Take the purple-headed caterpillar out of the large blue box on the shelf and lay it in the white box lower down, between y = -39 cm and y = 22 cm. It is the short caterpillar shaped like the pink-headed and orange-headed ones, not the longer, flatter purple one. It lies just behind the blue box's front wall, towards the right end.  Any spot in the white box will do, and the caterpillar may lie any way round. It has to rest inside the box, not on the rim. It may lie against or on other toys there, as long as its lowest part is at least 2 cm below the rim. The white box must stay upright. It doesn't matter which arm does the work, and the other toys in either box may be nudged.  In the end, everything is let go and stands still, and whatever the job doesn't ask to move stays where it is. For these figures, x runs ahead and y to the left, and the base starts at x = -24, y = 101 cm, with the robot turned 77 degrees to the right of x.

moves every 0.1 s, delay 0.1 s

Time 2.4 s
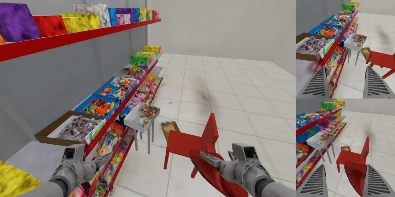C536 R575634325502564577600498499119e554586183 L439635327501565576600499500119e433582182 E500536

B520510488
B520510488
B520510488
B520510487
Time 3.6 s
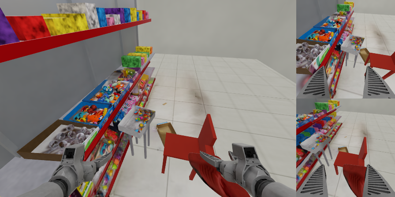C536 R575634325502564577600498499119e554586183 L439635327501565576600499500119e433582182 E500536

B520510488
B520509488
B520509488
B520509488
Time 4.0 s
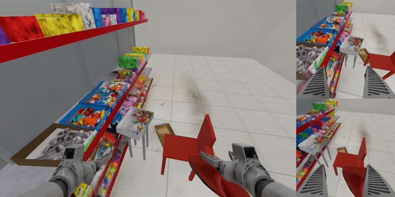C536 R575634325502564577600498499119e554586183 L439635327501565576600499500119e433582182 E500536

B520510488
B520510488
B520510487
B520510487
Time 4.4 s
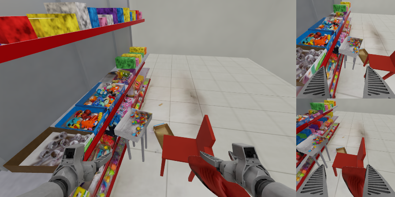C536 R575634325502564577600498499119e554586183 L439635327501565576600499500119e433582182 E500536

B520509487
B519509488
B519509488
B519510488
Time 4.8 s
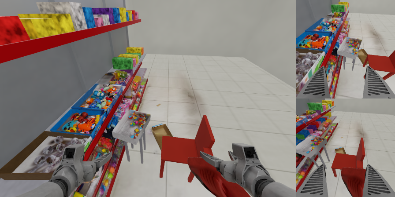C536 R575634325502564577600498499119e554586183 L439635327501565576600499500119e433582182 E500536

B520510488
B520510488
B520510488
B520510488
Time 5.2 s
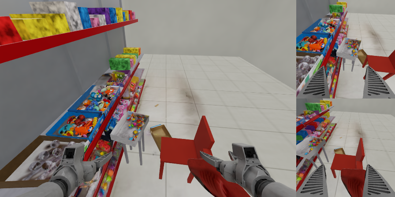C536 R575634325502564577600498499119e554586183 L439635327501565576600499500119e433582182 E500536

B520510487
B520509488
B520509488
B520509488
